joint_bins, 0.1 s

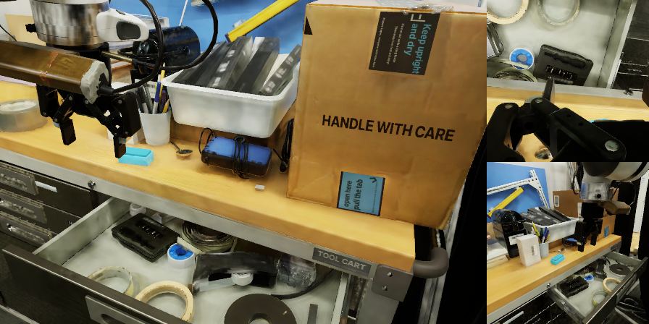R joints 13 -16 -7 -138 4 125 -14, 460 60 440, 3 11 -99, -30 95 9, 87. Camera 185 -377 679, 75 45 -48, 53 -84 4

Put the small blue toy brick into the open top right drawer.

129 134 129 133 127 129 128 254
